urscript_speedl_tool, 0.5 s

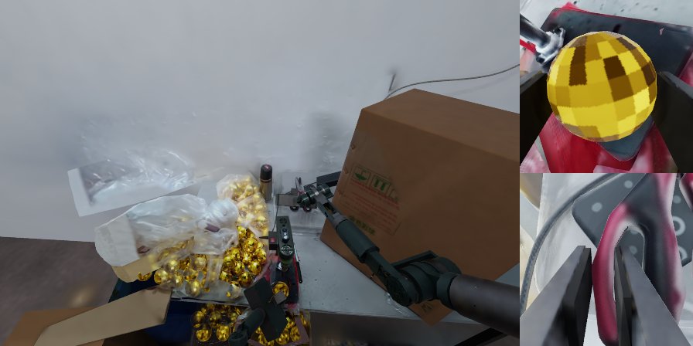R 137 740 688, -3 74 67, 100 8 -5, 12. L 66 837 342, 42 64 64, 49 44 -76, 54. Base. Camera 891, 0 64 77, 100 0 0

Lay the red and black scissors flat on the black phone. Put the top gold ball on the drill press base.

speedl(in_tool([0.000, 0.000, 0.000, 0.00, 0.00, 0.00]), a=5) # right
rq_move(184) # right
speedl(in_tool([0.006, -0.009, 0.000, 0.01, 0.00, 0.00]), a=5) # left
rq_move(44) # left
set_base([0.000, 0.000, 0.000])
